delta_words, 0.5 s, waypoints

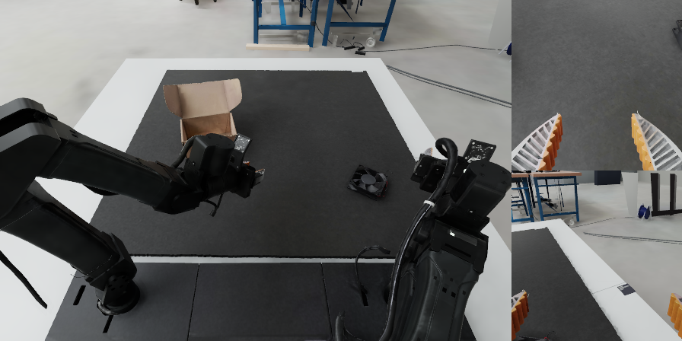R 408 403 415, 47 10 88, 88 0 -47, 90. L -12 486 477, 55 46 70, 80 -4 -60, 42. Camera 635, -1 72 70, 100 1 0

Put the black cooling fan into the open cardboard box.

R up 3 ccw 1 L right 85 down 15 away 14 tipnear 7 tipleft 3 close 15
